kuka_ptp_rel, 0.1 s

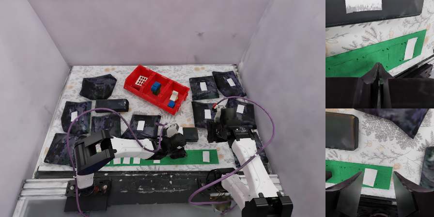R joints 2 54 40 -48 -4 -2, 200 -285 104, 48 9 -87, 10 -99 -5, 48. L joints -71 112 64 -3 -8 -75, 146 -152 31, 34 -55 -76, 0 -81 59, 0. Camera -126 -34 912, 52 -1 -85, -2 -100 0

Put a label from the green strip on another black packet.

R: PTP_REL {A1 3.82, A2 -1.61, A3 -3.66, A4 2.31, A5 1.28, A6 2.64}
R: GRIP(47.6)
